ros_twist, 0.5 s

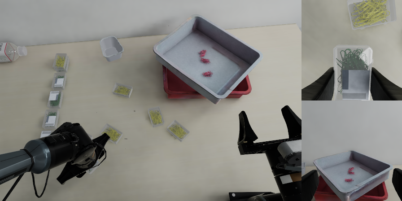R 189 -295 259, 100 3 3, 3 -100 0, 100. L 180 155 66, 11 12 -99, 67 -74 -1, 42. Camera -3 -4 721, 49 -6 -87, -11 -99 1

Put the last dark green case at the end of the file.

right_twist: {linear: {x: 0.000, y: 0.000, z: 0.000}, angular: {x: 0.00, y: 0.00, z: 0.00}}
right_gripper: {position: 0.100}
left_twist: {linear: {x: 0.008, y: 0.121, z: 0.002}, angular: {x: 0.01, y: 0.00, z: -0.74}}
left_gripper: {position: 0.000}
